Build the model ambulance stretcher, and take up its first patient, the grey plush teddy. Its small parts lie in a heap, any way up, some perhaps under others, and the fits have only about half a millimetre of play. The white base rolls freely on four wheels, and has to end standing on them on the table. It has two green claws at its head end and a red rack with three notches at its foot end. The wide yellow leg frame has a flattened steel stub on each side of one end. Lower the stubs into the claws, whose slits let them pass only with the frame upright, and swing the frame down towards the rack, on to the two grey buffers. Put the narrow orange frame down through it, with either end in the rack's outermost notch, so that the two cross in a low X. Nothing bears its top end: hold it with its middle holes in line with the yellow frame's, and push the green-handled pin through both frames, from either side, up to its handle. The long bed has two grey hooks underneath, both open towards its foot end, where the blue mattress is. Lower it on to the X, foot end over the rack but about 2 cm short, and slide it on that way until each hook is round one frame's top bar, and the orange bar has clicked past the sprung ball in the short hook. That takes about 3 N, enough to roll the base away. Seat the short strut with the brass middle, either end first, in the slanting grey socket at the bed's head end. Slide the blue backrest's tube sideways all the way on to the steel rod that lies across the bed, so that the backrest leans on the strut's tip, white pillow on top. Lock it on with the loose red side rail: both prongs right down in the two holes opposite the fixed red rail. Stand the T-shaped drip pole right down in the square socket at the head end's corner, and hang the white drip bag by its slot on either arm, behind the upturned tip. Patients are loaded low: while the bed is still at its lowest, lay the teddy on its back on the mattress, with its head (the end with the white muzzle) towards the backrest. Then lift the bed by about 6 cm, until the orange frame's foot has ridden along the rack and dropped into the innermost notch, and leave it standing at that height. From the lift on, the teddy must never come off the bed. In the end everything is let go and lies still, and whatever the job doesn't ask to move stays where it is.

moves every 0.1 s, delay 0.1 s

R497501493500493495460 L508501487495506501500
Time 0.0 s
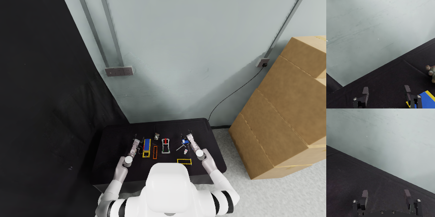C548 R545767420464514592587470539071e596736287 L434768410522513597592530475071e404738270

R494503486500487490460 L516502474490513502500
R496503485501485488460 L517501468488515503500
R494503484501484488479 L516501468488515503500
R495503484501484488491 L517500468489515503500
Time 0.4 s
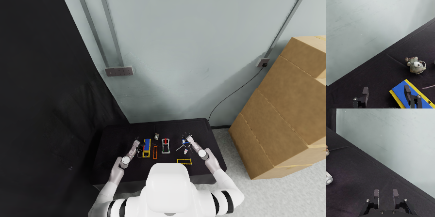C548 R542769413448521583572458556020e602731287 L441769399540530587584526452071e396731266

R495502484501484488500 L517501468489515503500
R495502484500485488500 L517501468488515503500
R495502484500485488500 L517501468488515503500
R494502484501484488500 L518500469489515503500
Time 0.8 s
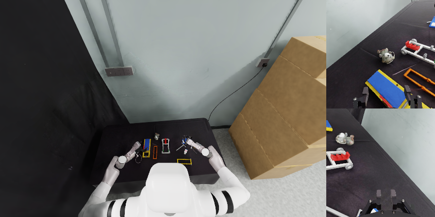C548 R539770406435531569549447570019e608725289 L448770385556546569570519431071e388724265

R495503485501484489500 L518500470489515503500
R495503485501485489500 L518500470488515503500
R496504485501485488500 L517499470488515503500
R495502484500484488500 L518499470489515502500
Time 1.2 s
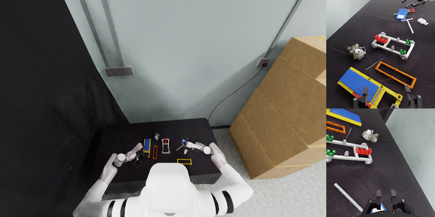C548 R537772399427543553522441578019e610721293 L456771371567559546552507415071e384718267

R495502485500485488500 L518499470489515502500
R495501485501485488500 L510499483494509502500
R494502484501484489500 L502498498
R495502485501484489500
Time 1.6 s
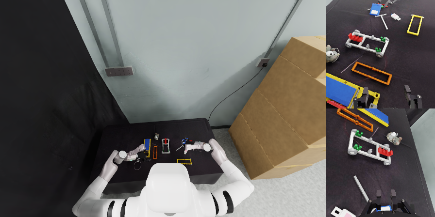C548 R534773392425556536493440580019e611717297 L460770364570564531540500408071e383716270

R496503485501485488500
R495502485501485488500
R494502485501484489500
R493502485501484489500
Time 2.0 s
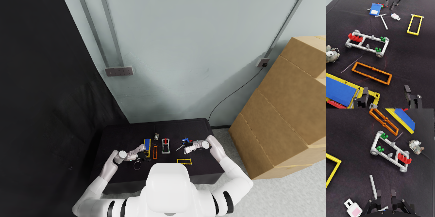C548 R532775385430568519465443574019e610715301 L460770363570564531540500408071e383716270

R493502485500484489500
R493501484500484489500
R493502485501484489500
R493502485501484489500
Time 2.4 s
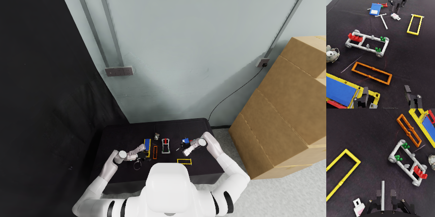C548 R531776379440580504440452564019e608714307 L460771363570564531540500408071e383716270

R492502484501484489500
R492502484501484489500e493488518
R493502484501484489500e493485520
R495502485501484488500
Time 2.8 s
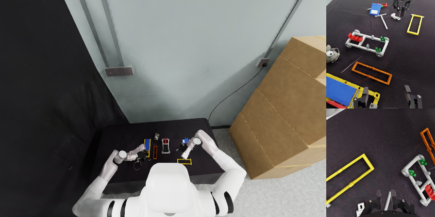C548 R528778372454588492420463547019e604711314 L460771364570564531540500408071e383716270

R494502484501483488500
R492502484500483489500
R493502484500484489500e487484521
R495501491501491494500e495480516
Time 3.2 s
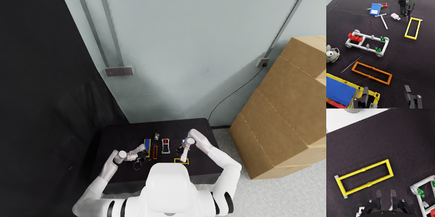C548 R526779365473595482406478527019e600708320 L460771364570564531540500408071e383716270

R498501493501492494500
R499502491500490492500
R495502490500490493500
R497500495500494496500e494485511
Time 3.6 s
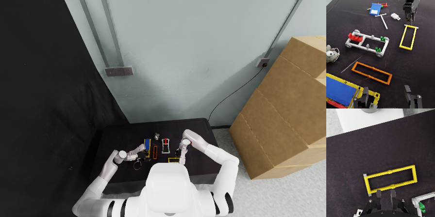C548 R525780362482597481402486516019e597704325 L460771364570564531540500408071e383716270

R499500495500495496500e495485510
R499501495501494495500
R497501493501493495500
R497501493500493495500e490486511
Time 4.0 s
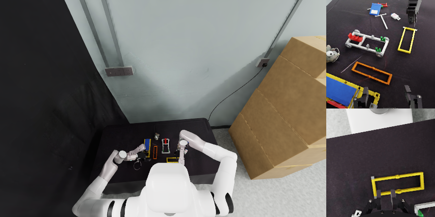C548 R524780360490597480401492508019e594699329 L460771364570564531540500408071e383716270

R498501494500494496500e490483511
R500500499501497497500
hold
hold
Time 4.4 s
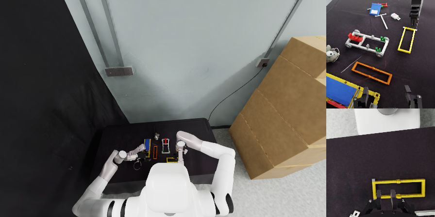C548 R524780358496598479400496502019e592695332 L460771364570564531540500408071e383716270

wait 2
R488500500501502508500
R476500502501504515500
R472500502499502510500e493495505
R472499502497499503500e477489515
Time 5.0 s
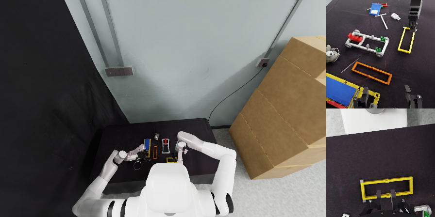C548 R515780358482596480402483505019e591695332 L460771364570564531540500408071e383716270

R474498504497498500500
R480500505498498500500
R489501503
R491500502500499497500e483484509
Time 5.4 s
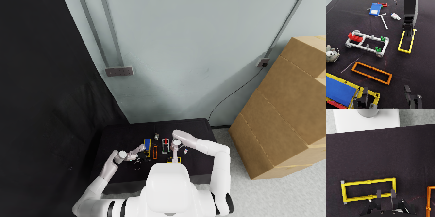C548 R507780359483596476402483503019e582692337 L460771363570564531540500408071e383716270

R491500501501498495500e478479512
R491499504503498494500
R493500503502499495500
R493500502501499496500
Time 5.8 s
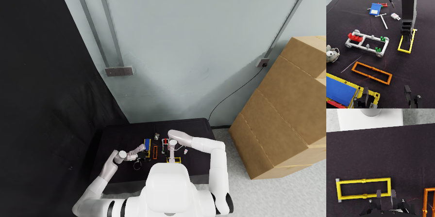C548 R503780360490597477401490500019e575687340 L460771363570564531540500408071e383716270

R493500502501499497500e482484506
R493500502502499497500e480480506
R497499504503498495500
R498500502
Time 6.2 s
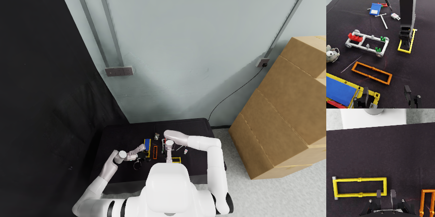C548 R500780360495598479400495498019e570684342 L460771363570564531540500408071e383716270

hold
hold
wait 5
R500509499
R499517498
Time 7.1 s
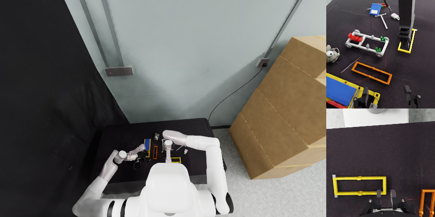C548 R500781361496598480400496498019e567684342 L460771363570564531540500408071e383716270

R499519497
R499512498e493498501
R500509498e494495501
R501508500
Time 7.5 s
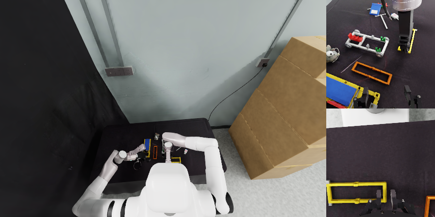C548 R500787359496598479400496498019e565685342 L460771363570564531540500408071e383716270

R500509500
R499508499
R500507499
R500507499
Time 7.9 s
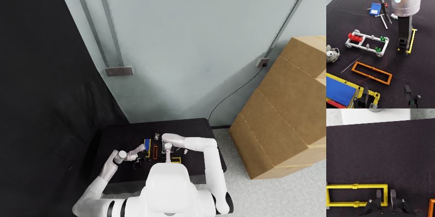C548 R500790359496598479400496498019e564686342 L460771363570564531540500408071e383716270

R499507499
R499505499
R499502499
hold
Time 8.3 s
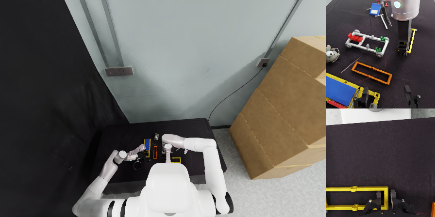C548 R500792359496598479400496498019e564687342 L460771363570564531540500408071e383716270

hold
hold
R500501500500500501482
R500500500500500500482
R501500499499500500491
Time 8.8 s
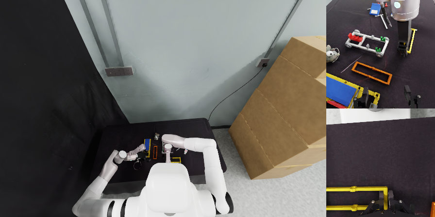C548 R500792359496598480400496498007e564687342 L460771363570564531540500408071e383716270

R500500500500500500494
R500500501500501500494
R500500500500500500494
hold
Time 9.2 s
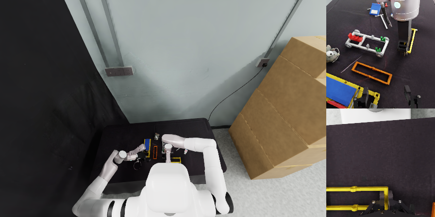C548 R500792359496598479400496498007e564687342 L460771363570564531540500408071e383716270

hold
R500494500
R500487500
R500477501
R500470502
R499480502
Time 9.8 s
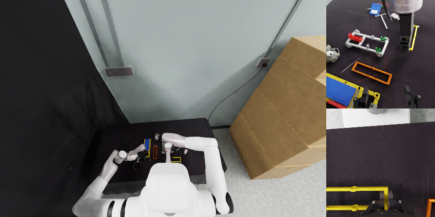C548 R500784359496598479400496498007e565684342 L460771363570564531540500408071e383716270

R499493502
hold
hold
R499494502503506504494
R497488503507511509494
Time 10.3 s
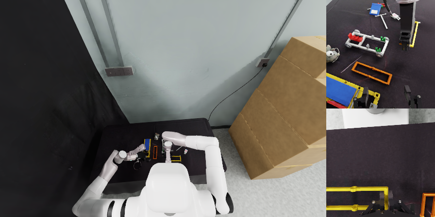C548 R499782359493598481400494502007e569681342 L460771363570564531540500408071e383716270

R497485505509512511494
R496484503508512510494
R496484503508512510494
R496484504509512511494
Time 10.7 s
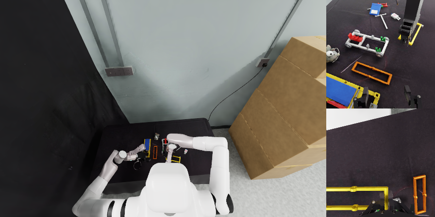C548 R498777361479598495403480516007e580679340 L460771363570564531540500408071e383716270

R497485503509512511494
R496484502508512510494
R496484503508512510494
R496485504509511511494
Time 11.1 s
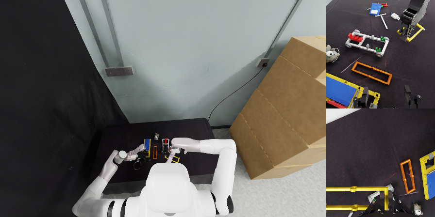C548 R496770364465593513412463530007e590678335 L460771363570564531540500408071e383716270

R498487503509511510494
R499487503509511510494
R499487504510511510494
R501488505510511509494
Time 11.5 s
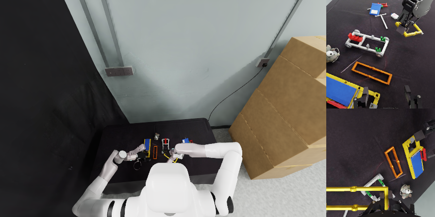C548 R496764367456582537427443538007e597681331 L460771363570564531540500408071e383716270

R502489505511511509494
R503490506511511509494
R505492505511510508494
R506492507512510507494
